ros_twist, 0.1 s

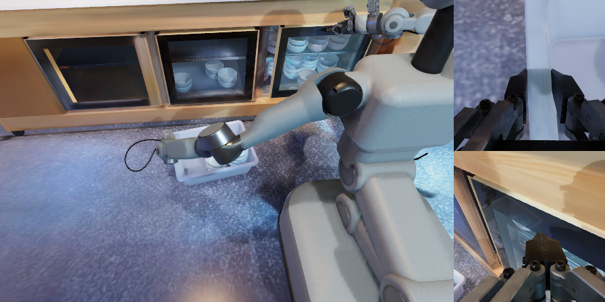R 610 10 600, 68 61 -42, 67 -75 0, 0. L 351 747 122, 61 7 -79, 12 -99 0, 21. Camera -556 560 1198, 63 -6 -77, -10 -100 0

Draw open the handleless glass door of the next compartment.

right_twist: {linear: {x: -0.061, y: -0.005, z: 0.044}, angular: {x: 0.00, y: 0.00, z: 0.00}}
right_gripper: {position: 0.000}
left_twist: {linear: {x: -0.016, y: -0.018, z: 0.073}, angular: {x: -0.02, y: 0.00, z: 0.01}}
left_gripper: {position: 0.020}
